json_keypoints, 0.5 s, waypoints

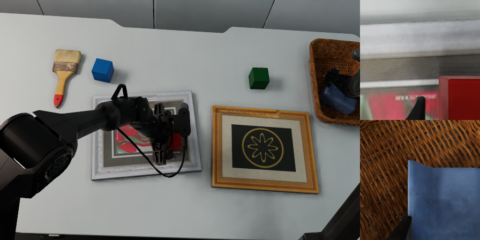R 486 -554 57, 42 -29 -86, -54 -84 2, 99. L 307 -20 41, 1 -40 -92, -100 -5 1, 84. Camera 3 1 852, 42 -5 -91, 0 -100 6
{"right": {"points": [436.2, -519.5, 160.1, 518.7, -504.2, 55.6, 453.8, -604.3, 57.9]}, "left": {"points": [305.4, 27.4, 151.2, 254.9, -23.2, 41.7, 358.8, -17.7, 40.7]}}

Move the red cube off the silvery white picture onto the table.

{"right": {"points": [433.8, -521.0, 144.5, 516.3, -502.6, 40.4, 451.9, -603.6, 40.4]}, "left": {"points": [307.3, 26.4, 148.4, 256.8, -24.2, 38.6, 361.9, -18.7, 38.2]}}
